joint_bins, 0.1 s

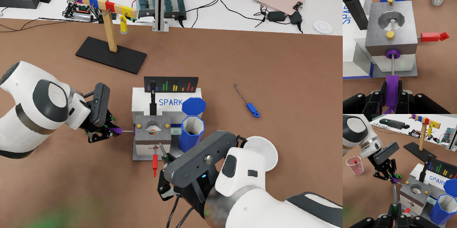R joints 23 -37 52 -152 -4 165 46, 184 -22 339, 60 45 -67, 60 -80 0, 10. L joints -2 9 -44 -143 -74 161 117, 350 142 124, 1 -60 -80, -100 1 -2, 21. Camera 12 5 848, 49 -5 -87, 1 -100 7

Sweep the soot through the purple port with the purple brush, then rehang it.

128 128 128 128 128 128 128 0 127 129 128 129 129 129 127 0
